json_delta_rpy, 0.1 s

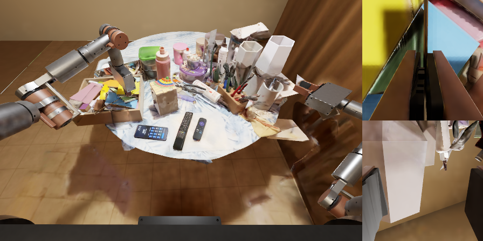R 676 -513 222, 81 57 -14, -57 82 0, 43. L 741 264 119, -1 1 -100, -77 -64 0, 2. Base. Head 0 54. Camera 153 1 662, 61 -1 -80, 0 -100 1

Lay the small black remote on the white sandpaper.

{"right": {"grip": 0.57}, "left": {"position": {"x": -1.0, "y": -0.7, "z": -4.1}, "rotation": {"roll": -0.1, "pitch": 0.2, "yaw": 0.1}, "grip": 0.01}}
